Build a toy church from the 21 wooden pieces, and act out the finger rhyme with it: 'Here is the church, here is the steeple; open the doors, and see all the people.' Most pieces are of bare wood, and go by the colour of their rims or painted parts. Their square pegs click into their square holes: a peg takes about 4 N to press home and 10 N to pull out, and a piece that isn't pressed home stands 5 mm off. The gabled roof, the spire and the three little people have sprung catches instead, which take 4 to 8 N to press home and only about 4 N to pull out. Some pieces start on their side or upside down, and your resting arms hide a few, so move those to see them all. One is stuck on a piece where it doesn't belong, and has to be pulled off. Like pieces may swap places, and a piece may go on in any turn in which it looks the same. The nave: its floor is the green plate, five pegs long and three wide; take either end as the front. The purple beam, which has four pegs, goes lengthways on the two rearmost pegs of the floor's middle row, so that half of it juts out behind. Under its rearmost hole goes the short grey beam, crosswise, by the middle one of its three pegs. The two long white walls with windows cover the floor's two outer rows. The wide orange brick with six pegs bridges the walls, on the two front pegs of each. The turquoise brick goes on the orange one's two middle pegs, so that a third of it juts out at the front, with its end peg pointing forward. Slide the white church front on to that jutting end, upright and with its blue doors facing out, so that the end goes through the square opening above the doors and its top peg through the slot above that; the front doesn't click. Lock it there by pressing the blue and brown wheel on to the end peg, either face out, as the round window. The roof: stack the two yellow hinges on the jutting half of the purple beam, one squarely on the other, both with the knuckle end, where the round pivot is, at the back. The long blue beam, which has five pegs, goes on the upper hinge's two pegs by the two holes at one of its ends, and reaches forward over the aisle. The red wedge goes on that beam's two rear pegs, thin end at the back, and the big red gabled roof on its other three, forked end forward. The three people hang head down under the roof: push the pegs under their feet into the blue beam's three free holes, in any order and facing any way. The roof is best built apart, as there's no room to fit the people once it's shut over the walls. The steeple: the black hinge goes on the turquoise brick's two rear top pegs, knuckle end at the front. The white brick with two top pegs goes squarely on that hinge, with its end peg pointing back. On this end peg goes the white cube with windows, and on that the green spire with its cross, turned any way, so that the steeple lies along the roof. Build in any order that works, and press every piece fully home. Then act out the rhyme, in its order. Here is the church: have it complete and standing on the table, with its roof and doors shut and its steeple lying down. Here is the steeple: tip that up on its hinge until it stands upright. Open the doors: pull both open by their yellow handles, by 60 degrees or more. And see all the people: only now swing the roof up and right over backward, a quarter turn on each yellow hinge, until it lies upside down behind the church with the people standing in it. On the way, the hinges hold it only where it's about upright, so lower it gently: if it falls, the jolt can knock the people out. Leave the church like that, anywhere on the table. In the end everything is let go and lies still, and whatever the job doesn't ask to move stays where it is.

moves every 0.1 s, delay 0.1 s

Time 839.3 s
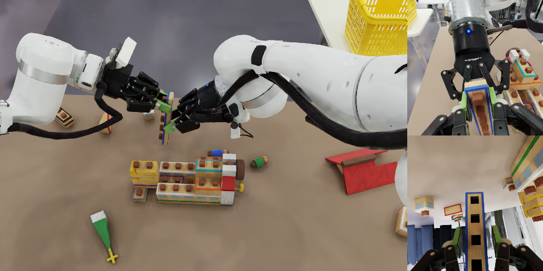C551 R478668398419559493497484401049e584581308 L481651400591540491496485401031e399570302

hold
hold
hold
R501499500500501500460
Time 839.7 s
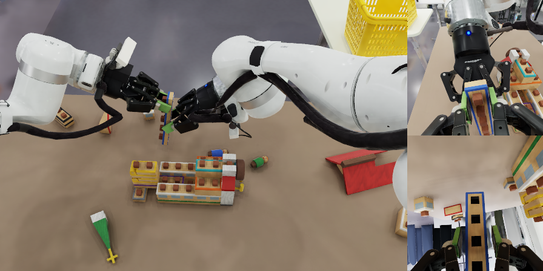C551 R477668398419559493497484401049e584581308 L481651400591540491496485401031e399570302

R501499500500501500460
R500499499500500500460
R500499499499500501463
R500500500499500501468
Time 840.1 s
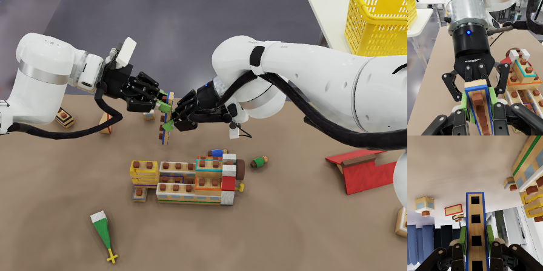C551 R477668398419559494496484401032e584581308 L481651400591540491497485401031e399570302

R499500500500500500468
R499500500500500500468
hold
hold
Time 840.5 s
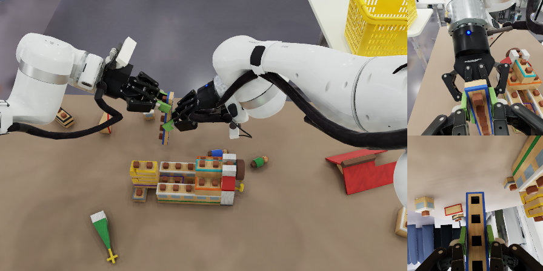C551 R477668398419558494496484401032e584581308 L481651400591540491497485401031e399570302

hold
L500500500500500500514
L500500500500500500513
L500500500500500500513
L500500500499500500506
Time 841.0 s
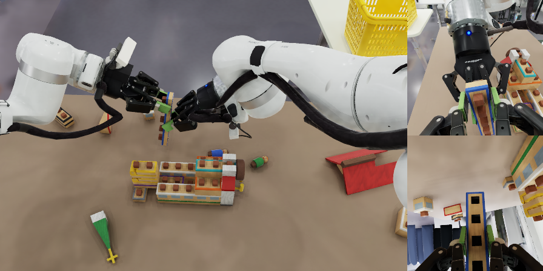C551 R477668397419558493497483401032e584581308 L481651400591540491496486401038e399570302

R504502502 L498499500
R507503500 L496498500
R516504500501500497490 L490495500
R522504500502500495490 L486494500
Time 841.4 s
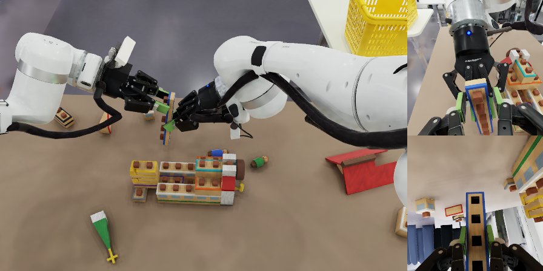C551 R479669398419559493496484401032e584581307 L480651400591540491497485401045e399570302

R528500502503499489490 L485492500
R529498502503498485490 L488493499
R529496504503498482490 L491493499
R528495505504499482490 L491493499
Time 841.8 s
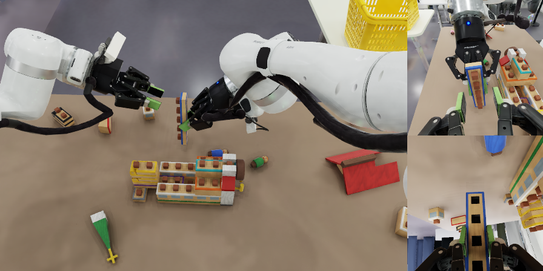C551 R490669399430571495496489401032e585577304 L475648401591540491497485401045e397569301

R530497506504498481490 L492493499
R530496505504498481490 L493494498
R530497506503498481490 L496496498
R531499506503498481490 L498497498
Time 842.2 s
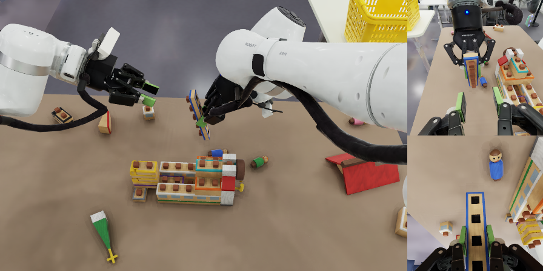C551 R502667401451587497497495400032e582573300 L472646401591540491497485401045e396568300

R531500506503498481490 L499498499
R530500507504498481490 L499498499
R530499506503498481490 L498498499
R531500506503498481490 L498498498
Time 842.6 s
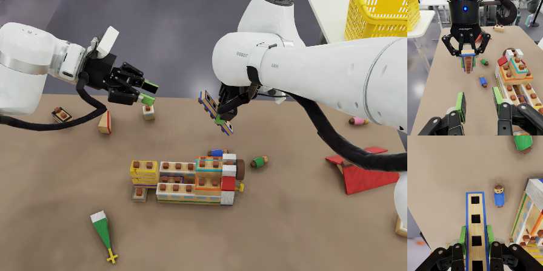C551 R513667403473596500499499400032e580573298 L472645401591540491497485401045e396568300

R531499508503498481490 L498498498
R530500508503498481490 L499498498
R529500507502498481490 L499499498
R530499507502498481490 L499499498
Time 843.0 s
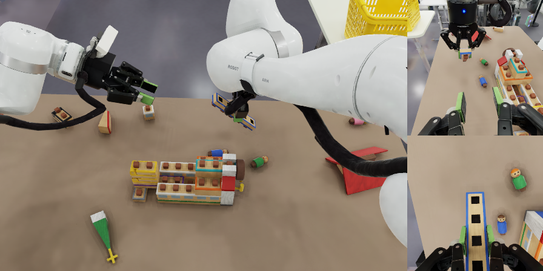C551 R527667406503600503503503400032e576574298 L471645401591540491496485401045e396568300

R530500507502498481490
R529500507502498481490
R527506507502498482490
R526509507502498484490
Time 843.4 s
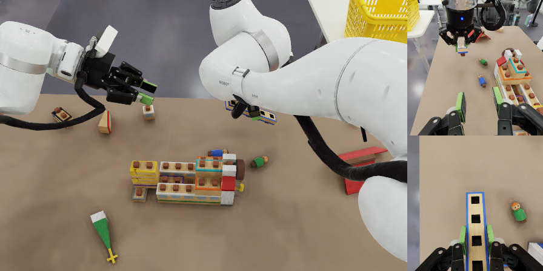C551 R537667408527596505507503400032e572577299 L471644401591540491496485401045e396568299

R524515506501498485490
R522517505501498486490 L500499500
R521519505501499486490
R521519505501499486490
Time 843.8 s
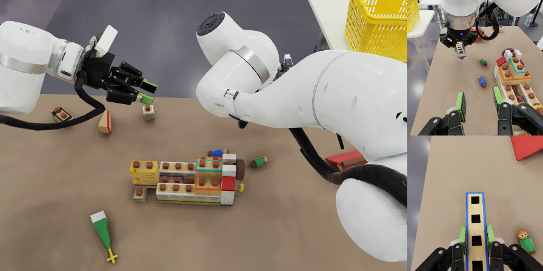C551 R548674410549587507511502401032e567582302 L471644401591540490496485401045e396568299

R522517505501499487490
R519515505501499488490
R513509503500499492490
R509508502500499494490
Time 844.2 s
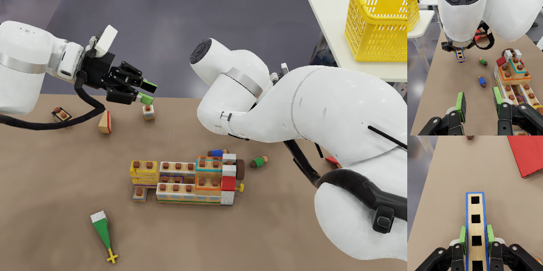C551 R556682411563577509513501401032e564588304 L471644401591540490496485401045e396568299

R508507502500500495490
R509509502500500495490
R505507502501500497490
R502504501
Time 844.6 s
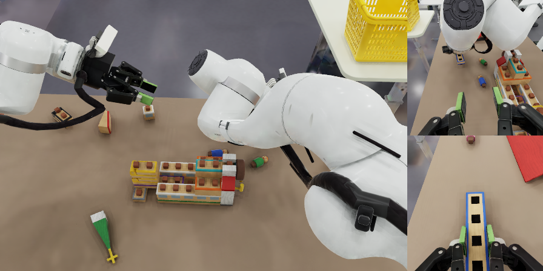C551 R559686412568572509513500401032e562591306 L471644401591540490496485401045e396568299

R501504500
R502507499500500499490
R503507500
R502505501
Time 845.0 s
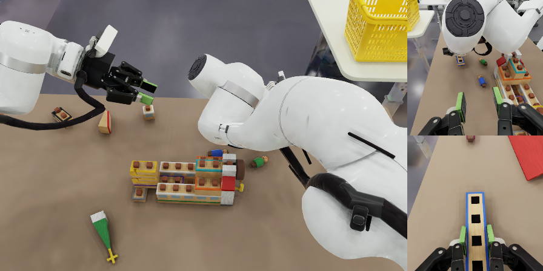C551 R560688412569572509513500401032e561592306 L471644401591540490496485401045e396568299

R501505501
R501505501
R501505501
R501505501
R501505501
R501505501
R501505501
R501505501
R501505501
R501505501
R501505501
R501505501
R501505501
R501505501
R500502500500500500514
R500500500500500500513
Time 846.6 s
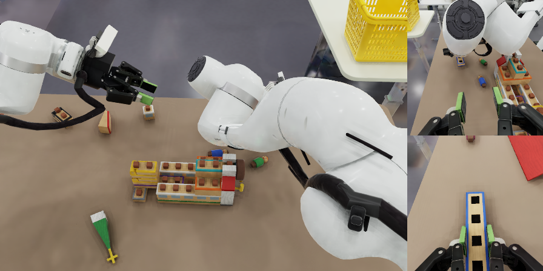C551 R560688412570571509513500401032e561592306 L471644401591540490496485401045e396568299

R500500500500500500513
R500499500500500500508
R498497500
R497496499
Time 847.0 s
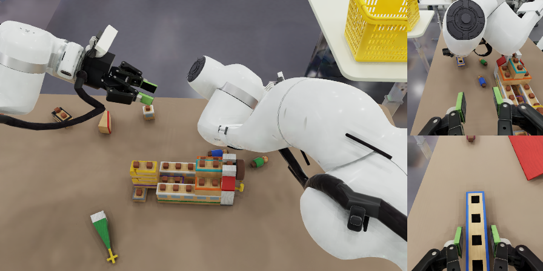C551 R559688412570571510513500401045e561592306 L471644401591540490496485401045e396568299

R491490498
R487485497
R482481496
R482481494499500501500
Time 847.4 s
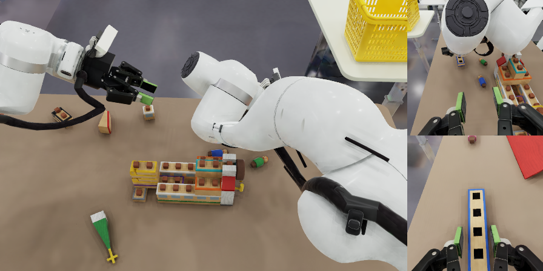C551 R555684412570571510514501401045e560592305 L471644401591540490496485401045e396568299

R486487493496499505500
R491490491494499509500
R498495490493498513500
R499499488492497515500
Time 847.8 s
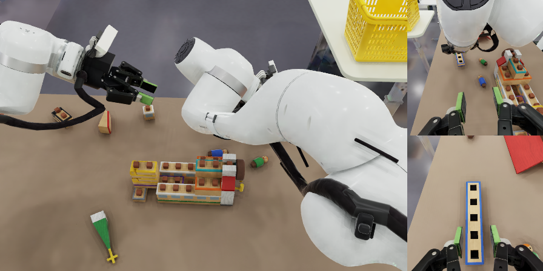C551 R550679410565576508515497401045e560590304 L471644401591540490496485401045e396568299

R500502486491496517500
R499502486491496517500
R499501487492496517500
R498502486492496517500
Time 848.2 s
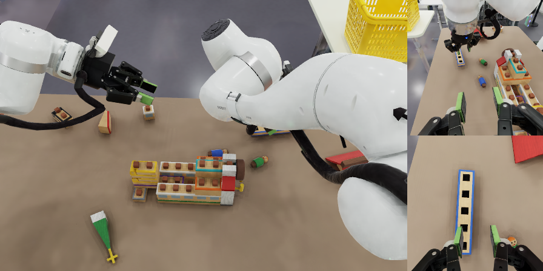C551 R549678405543590500522490403045e570580301 L471644401591540490496485401045e396568299

R498501486493496517500
R499501486493496517500
R499500486493496517500
R498500487493496518500
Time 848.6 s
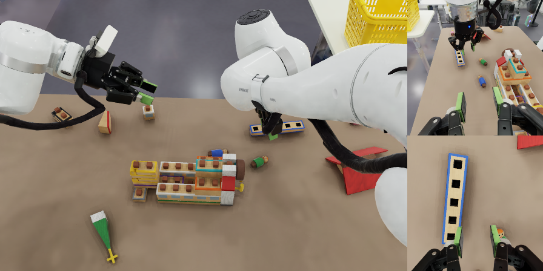C551 R548679400521598493530487406045e578574299 L471644401591540490496485401044e396568299

R498500487494496518500
R498500486494495518500
R497500486495495518500
R498499487495496518500
